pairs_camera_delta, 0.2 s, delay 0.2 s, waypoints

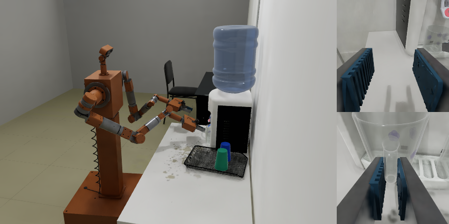R 247 126 2125, 90 41 11, -4 35 -94, 10. L 164 -14 2286, 90 37 -23, -35 32 -88, 37. Base. Camera 922, 0 -94 -34

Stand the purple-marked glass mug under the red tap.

R: position x=+0 y=+0 z=+0 rotation rx=+0.4 ry=+0.3 rz=+0.2 grip=+36 | L: position x=+0 y=+0 z=+0 rotation rx=+0.1 ry=+0.0 rz=+0.1 grip=-1 | base forward=+0 left=+0 turn_left=+0.0
